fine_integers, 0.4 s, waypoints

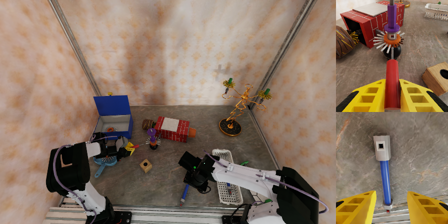R 151 -78 69, 6 12 -99, -42 -90 -13, 40. L 327 253 85, 39 -84 -38, -90 -43 0, 15. Camera -86 24 823, 69 3 -72, 4 -100 -1
15054,-7781,6930,-29425,6524,-471,4003,32678,25286,8459,18606,-11778,12508,1539

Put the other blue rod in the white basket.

16005,-6740,6757,-29155,6449,-919,4076,32676,25276,8478,18572,-11770,12528,0
